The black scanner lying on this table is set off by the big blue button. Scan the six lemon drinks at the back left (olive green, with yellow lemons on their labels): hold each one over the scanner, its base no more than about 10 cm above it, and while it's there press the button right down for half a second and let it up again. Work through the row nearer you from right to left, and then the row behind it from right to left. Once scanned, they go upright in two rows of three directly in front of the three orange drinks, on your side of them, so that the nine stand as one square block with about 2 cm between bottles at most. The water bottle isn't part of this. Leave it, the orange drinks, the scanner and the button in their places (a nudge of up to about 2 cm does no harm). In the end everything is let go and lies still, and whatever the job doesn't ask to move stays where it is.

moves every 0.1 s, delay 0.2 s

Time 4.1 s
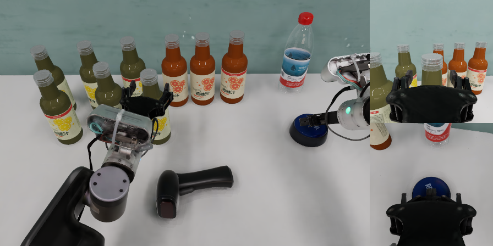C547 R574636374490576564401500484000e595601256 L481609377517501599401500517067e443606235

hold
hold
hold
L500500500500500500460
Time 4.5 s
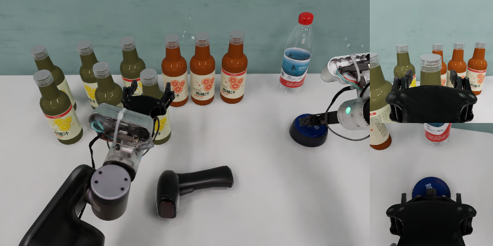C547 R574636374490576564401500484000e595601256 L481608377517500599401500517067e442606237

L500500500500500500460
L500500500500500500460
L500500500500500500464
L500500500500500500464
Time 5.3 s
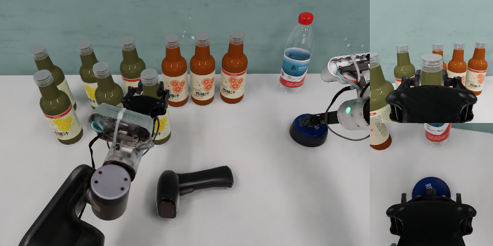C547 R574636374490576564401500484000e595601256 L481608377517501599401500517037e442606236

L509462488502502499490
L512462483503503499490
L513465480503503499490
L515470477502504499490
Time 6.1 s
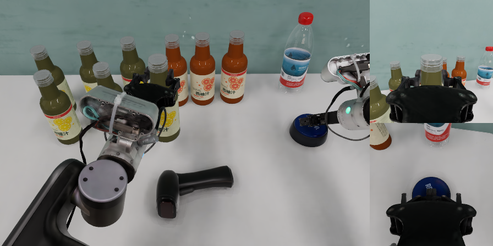C547 R574636374490576564401500484000e595601256 L490590363524502597403500524037e439606229

L516484469502504499490
L514487468502504500490e491498482
L513489468501504500490
L508492479
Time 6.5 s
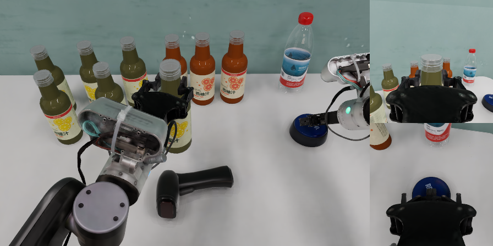C547 R574636374490576564401500484000e595601256 L496586350529501596404499529037e436606222

L507492482
L506493482502500499490
L509493481
L506493485501501499490
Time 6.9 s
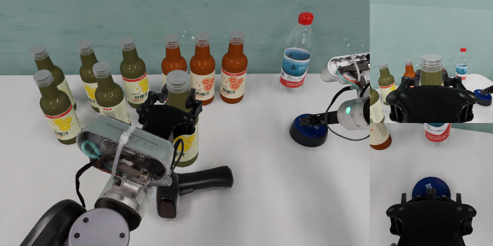C547 R574636374490576564401500484000e595601256 L499585342531502595405500531037e434605216

L505493487
L503493490
L503494491
L501494495
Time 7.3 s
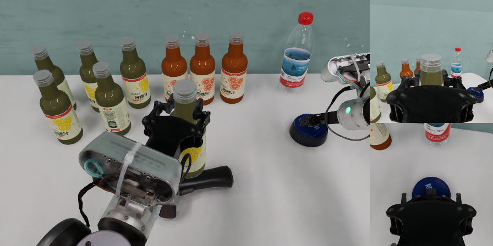C547 R574636374490576564401500484000e595601256 L502585337532502595405500532037e434605213

L501494495
L502493494
L503493492
L502494494
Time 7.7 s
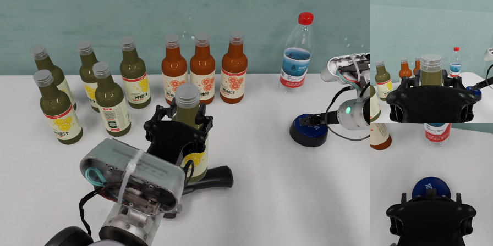C547 R574636374490576564401500484000e595601256 L502585335532502595405500532037e434605211

L500494497
L499494499
L499494499
L499494500
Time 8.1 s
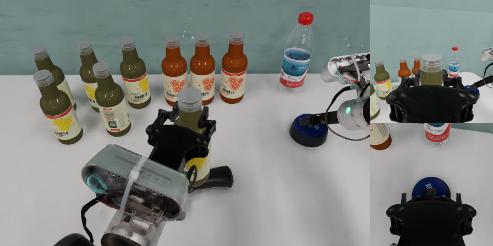C547 R574636374490576564401500484000e595601256 L503585333532502595405500532037e434605210

L500495500
L500495500
L500495500
L500495500
R500505500 L500495500
R500509500 L500497500
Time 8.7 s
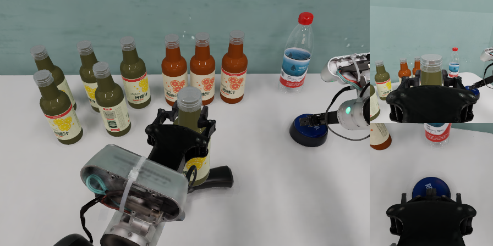C547 R574636374490576564401500484000e595601256 L503584333532501595405500532037e434605210

R500512499499500499500 L500498500
R500509499
R500507498e508497499
R500507497e510497497
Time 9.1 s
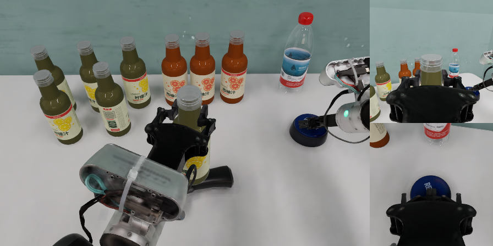C547 R574639374490577563401500485000e596601256 L503584333532501595405500532037e434605210

R502509495
R501510494
R500509495
R500508496
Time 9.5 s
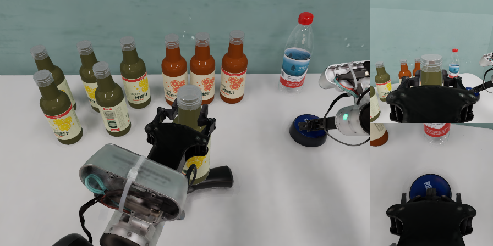C547 R574640374490576564401500485000e598600255 L503583333532501595405500532037e434605210

R500507496
R500507495
R500507495
R500507495
R500507496
R500507496
R500507496
R500507496
R500507496
R499495498
R499482501
R498483503 L504500509
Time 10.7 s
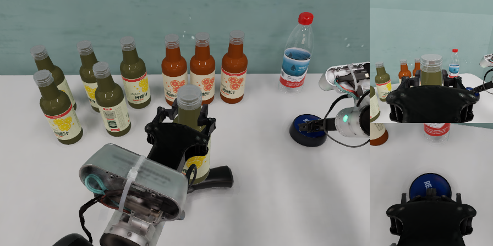C547 R574640373491577564401501485000e598600255 L503583333532501595405500532037e434605211

R498491504 L508500518
Re508495501 L512503526
Re510494501 L514504530
R502500500 L516505533500501501490
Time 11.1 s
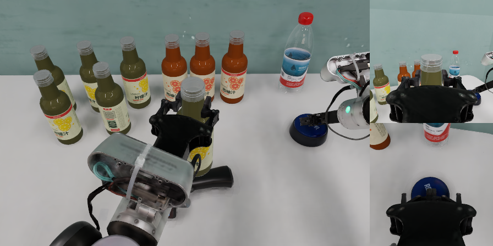C547 R573636374490577563401499485000e598599257 L505583339532500595405500532037e438606216

L515505533
L515506532
L516506532
Re509494501 L516508532
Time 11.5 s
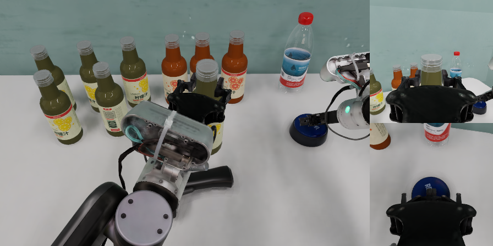C547 R574636374490577563401500485000e601598257 L511584352532500595405499532037e444607228

Re511493501 L515509532e507494533
L515510532e504492534
L515510532
L515512531
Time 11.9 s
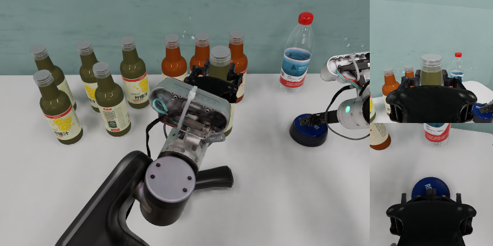C547 R574636374490577563401500485000e603596258 L517587365533500595405500533037e449606239

Re508494501 L514514531
Re510493501 L513517530499501500490e506487530
L513518530e504485532
L512519529
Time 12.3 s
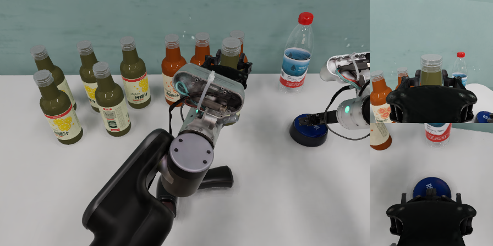C547 R574636374490577563401500485000e604595258 L524591376533499594406501533037e454602250

L512520527
L507515517
Re509493501 L504516514e500489517
Re511491502 L505516513e500487518
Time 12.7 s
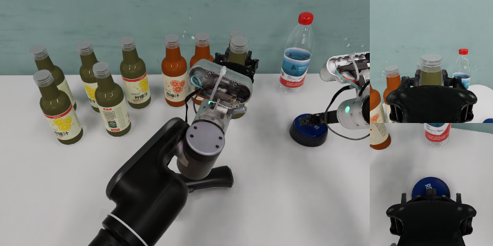C547 R574636374490577563401500485000e606594258 L528598386533500594406500533037e457597260

L504515513
L502514510
L502512507
L501512505e499493509
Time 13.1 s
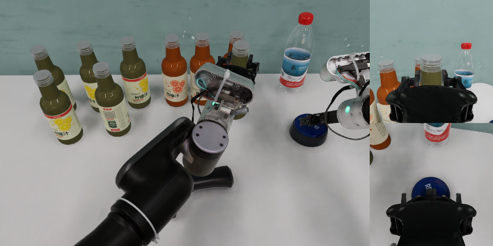C547 R574636374490577563401500485000e608592259 L530602390533499594406500533037e459593265

Re507493501 L501510504e497492510
Re509492502 L499505503
L498506503
L498508503
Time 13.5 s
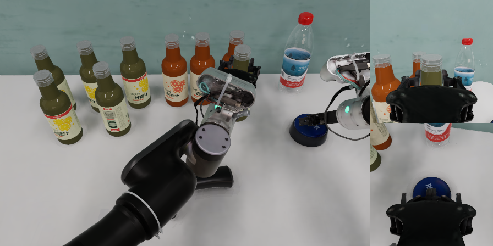C547 R574636374490577563401500485000e609591259 L531606391534500594406500534037e460591267

L499510502
L499507501e497495506
Re505495501 L499504502e495495506
Re505495501 L498501502
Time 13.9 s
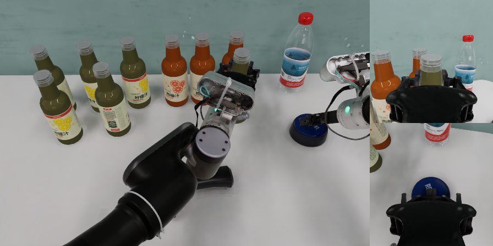C547 R574636374490577563401500485000e610590259 L531608392533500594406501533037e460591268

L498501501
L497501501
L497502501
L497502501
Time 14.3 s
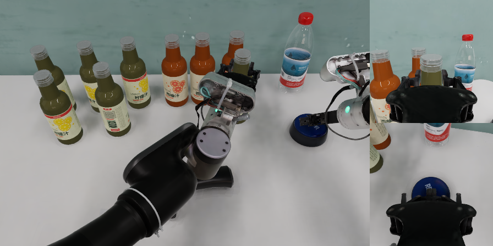C547 R574636374490577563401500485000e611589260 L531608392534500594406500534037e460590269

L497502501
L497502501
L498502501
L498502501
L498502501
L498502501
L498502501499500500531
L498501501500500500531
L499501501500500501528
L498506500499500501509
L498506500
L498507500
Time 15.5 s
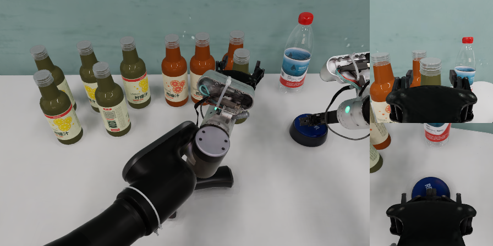C547 R574636374490577563401500485000e611589260 L531607392534499594406500534066e460590269

L498507500
L498506500
L494505491
L489505482499499501500
L480508477498498501500
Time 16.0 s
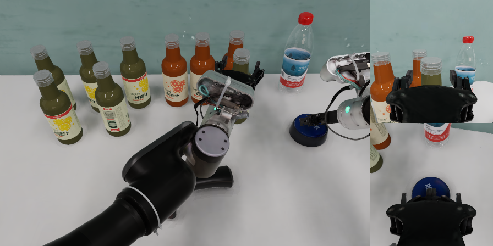C547 R574636374490577563401500485000e611589260 L530607392534498594406500534066e457591268

L476507476498497500500
L470506479499496500500
L469505481499495500500e471506485
L466505485499494501500e473504486
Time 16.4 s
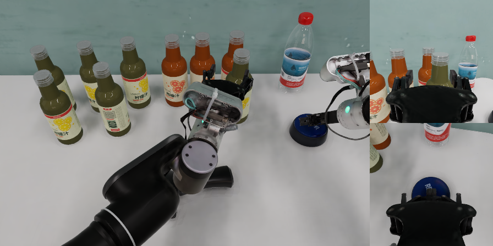C547 R574636374490577563401500485000e611589260 L521607383530499595405500530066e448595262

L468505486499494501500
L466506487499494501500
L465506489499493501500
L464506490499493501500
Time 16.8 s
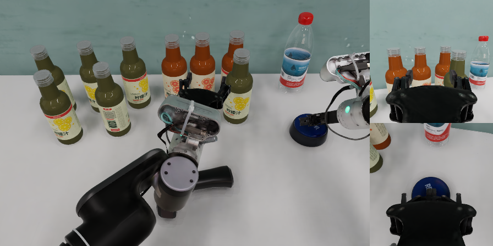C547 R574636374490577563401500485000e611589260 L507607378521499598402500521066e438597256

L465505491499493500500
L463506492498493500500
L465506492498494500500
L477506495499497501500
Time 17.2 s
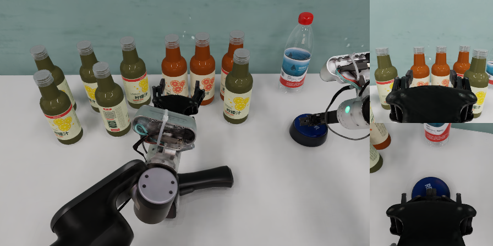C547 R574636374490577563401500485000e611589260 L493607375512499599401500512066e432597251

L481506496499498501500
L479505497499498500500
L478505497498497500500
L483505497
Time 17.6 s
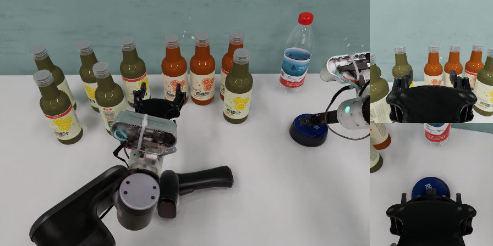C547 R574636374490577563401500485000e611589260 L484607373508499600400500508066e427597248

L486505498
L487506498
L490506498e498502493
L494506498e501503494
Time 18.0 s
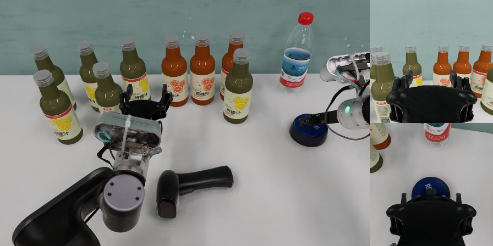C547 R574636374490577563401500485000e611589260 L479607373506499600400500506066e424597245

L494506499
L493505499
L491505499
L492505499
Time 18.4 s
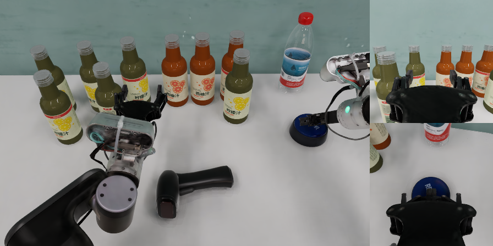C547 R574636374490577563401500485000e611589260 L477607372506499600400500506066e423597244

L495505499
L497506499
L499506499
L499506499
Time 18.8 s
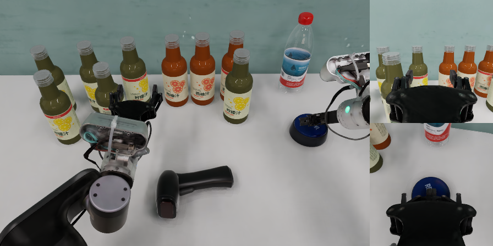C547 R574636374490577563401500485000e611589260 L475607372506499600400500506066e422596243

L499506499
L499506499
L499506499
L499505499
L499504499
L499502500
L499502500
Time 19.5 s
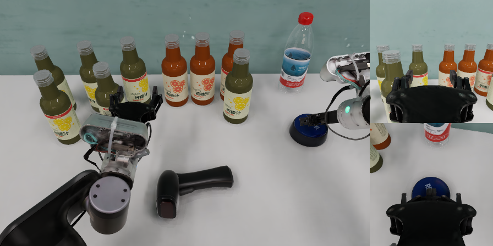C547 R574636374490577563401500485000e611589260 L475608372506500600400500506066e422596243

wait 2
L491501500
L483501500
L475500501
L472499503
L470499507501499500500
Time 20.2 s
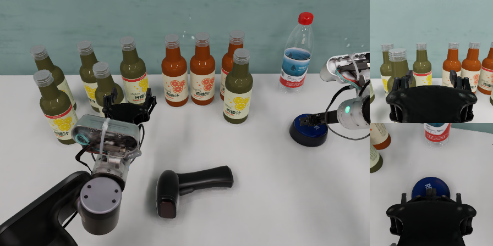C547 R574636374490577563401500485000e611589260 L469609372506501600400500506066e419595242

L471499510
L482500507
L487498510
L490499512
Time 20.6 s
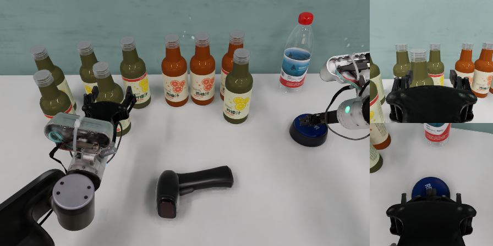C547 R574636374490577563401500485000e611589260 L459609375505500600400500505066e416593241

L489498512
L494499511
L498499510
L498499509
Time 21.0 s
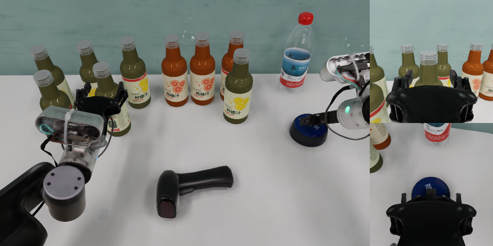C547 R574636374490577563401500485000e611589260 L456609379505500600400500505066e416592243

L498499508
L499499508
L500498508
L500498508
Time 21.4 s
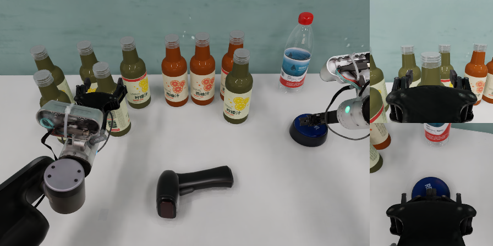C547 R574636374490577563401500485000e611589260 L455609382505500600400500505066e417592246

L500499505
L500499502
hold
hold
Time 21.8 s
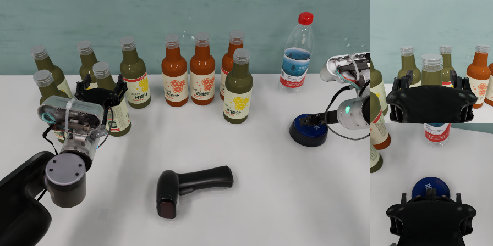C547 R574636374490577563401500485000e611589260 L455609384505500600400500505066e418592247

hold
L501499501500500500460
L501499500500500500460
L501500500500500500460
L500500500500500500464
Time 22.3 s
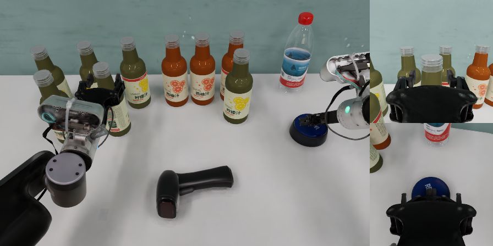C547 R574636374490577563401500485000e611589260 L455608384505500600400500505036e418592247

L500500500500500500465
L500500500500500500465
L503491497
L505482495
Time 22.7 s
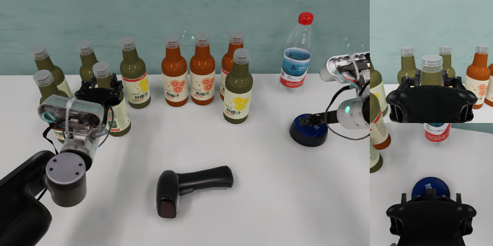C547 R574636374490577563401500485000e611589260 L455608384505500600400500505036e417592247

L512473488501501500490
L517467484502502500490
L522470480502503499490
L522472479502504499490
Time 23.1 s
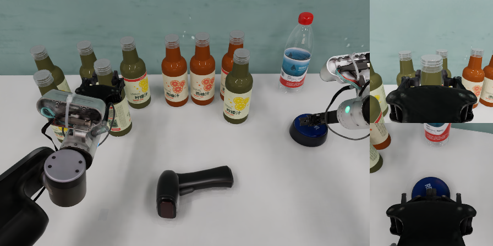C547 R574636374490577563401500485000e611589260 L459602380506502600400499506036e415591245

L523476477501505500490
L523477476501505500490
L525479475502505499490
L525480475502505499490
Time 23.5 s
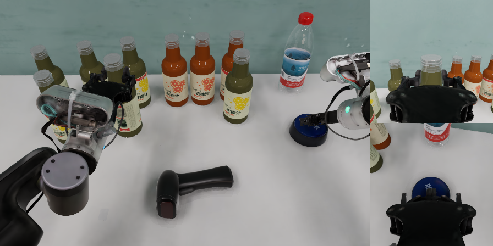C547 R574636374490577563401500485000e611589260 L468594371512502599401499512036e412590241

L525483475501505500490
L525483474501506500490
L525484473502506500490
L525485473502505500490e500503489
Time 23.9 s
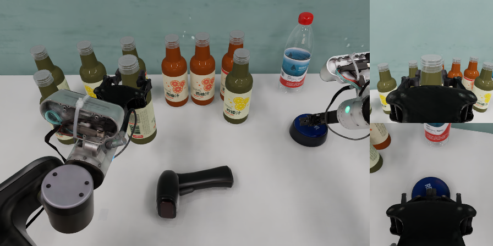C547 R574636374490577563401500485000e611589260 L478589361520502598402500520036e410590238

L525488473501505500490e502504490
L525488473501505499490
L525489472502505499490
L524491472502504499490
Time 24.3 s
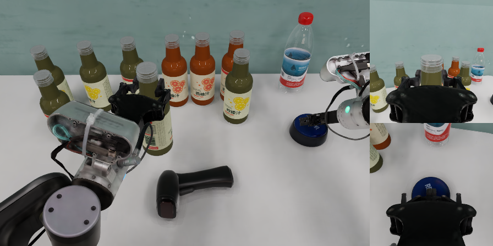C547 R574636374490577563401500485000e611589260 L488586351527502596404500527036e410591234

L515493483
L513493486501502499490
L513493485
L515493483501502500490
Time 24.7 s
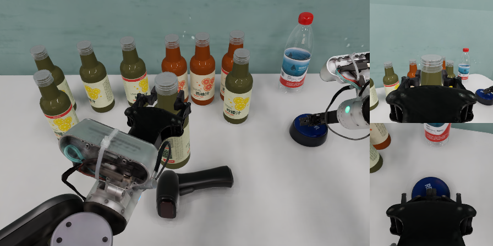C547 R574636374490577563401500485000e611589260 L494585343530501595405500530036e410592232

L512494486
L509493489
L508494491
L507494492
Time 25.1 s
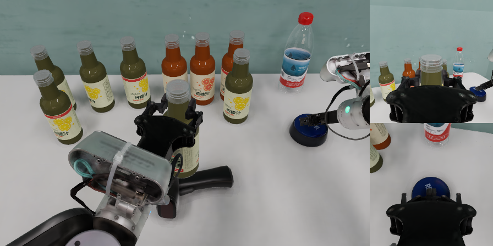C547 R574636374490577563401500485000e611589260 L499585337532502595405499532036e411593231

L504494495
L504494496
L504494495
L505494494
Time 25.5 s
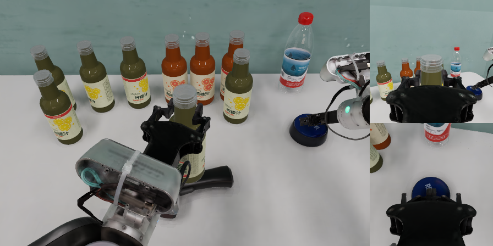C547 R574636374490577563401500485000e611589260 L501585335532502595405499532036e412593231

L505494494
L503494496
L501494498
L500494500
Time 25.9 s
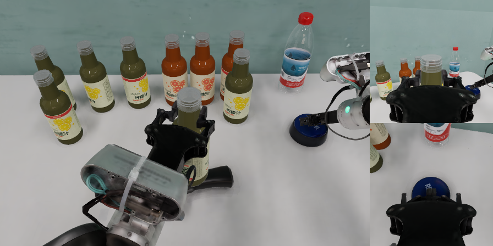C547 R574636374490577563401500485000e611589260 L503585333532502595405499532036e413594230

L500494500
L500496500
L500496500
L500496500
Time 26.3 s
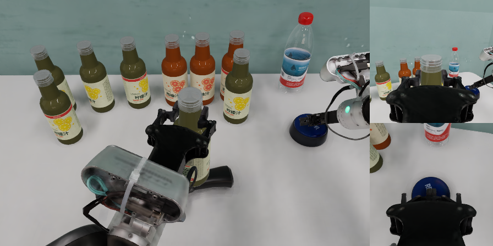C547 R574636374490577563401500485000e611589260 L503584333532501595405499532036e413594230

L500497500
L500497500
hold
hold
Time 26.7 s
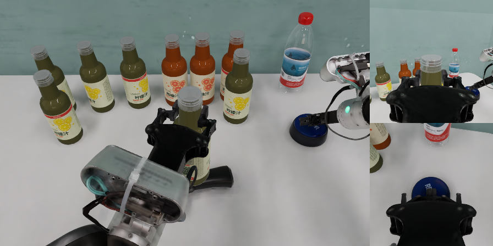C547 R574636374490577563401500485000e611589259 L503584333532501595405500532036e413594230

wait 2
R500505500
R500510500
R500512499
R499509498
R499507497
